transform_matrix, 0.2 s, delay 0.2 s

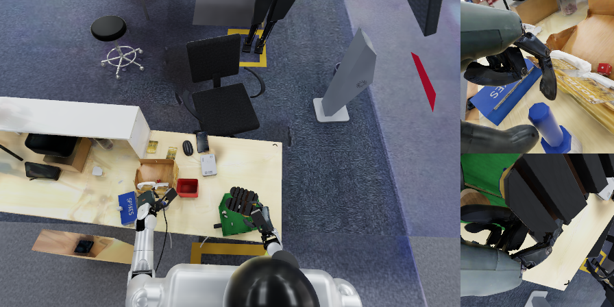R 335 -57 189, 36 87 -35, 93 -33 12, 55, tips 23 87 132, 2 164 142, -23 94 76, -48 99 82, -69 120 74. L 414 386 101, 13 -22 -97, -87 -49 -1, 34, tips 20 -64 80, 10 -141 140, -18 -101 65, -33 -120 76, -54 -128 64. Camera 46 55 1357, 45 -2 -89, -1 -100 2
right matrix: 0.014 0.935 0.355 0.335 0.370 -0.335 0.867 -0.057 0.929 0.120 -0.350 0.189; gripper: 0.055; thumb: 0.023 0.087 0.132; index: 0.002 0.164 0.142; middle: -0.023 0.094 0.076; ring: -0.048 0.099 0.082; little: -0.069 0.120 0.074
left matrix: 0.468 -0.874 0.128 0.414 -0.846 -0.485 -0.219 0.386 0.254 -0.005 -0.967 0.101; gripper: 0.034; thumb: 0.020 -0.064 0.080; index: 0.010 -0.141 0.140; middle: -0.018 -0.101 0.065; ring: -0.033 -0.120 0.076; little: -0.054 -0.128 0.064

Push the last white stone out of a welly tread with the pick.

right matrix: 0.014 0.935 0.356 0.335 0.369 -0.335 0.867 -0.057 0.929 0.120 -0.350 0.189; gripper: 0.005; index: 0.002 0.163 0.142
left matrix: 0.470 -0.875 0.116 0.412 -0.848 -0.484 -0.216 0.384 0.245 0.003 -0.969 0.068; gripper: 0.042; thumb: 0.020 -0.065 0.080; index: 0.010 -0.140 0.139
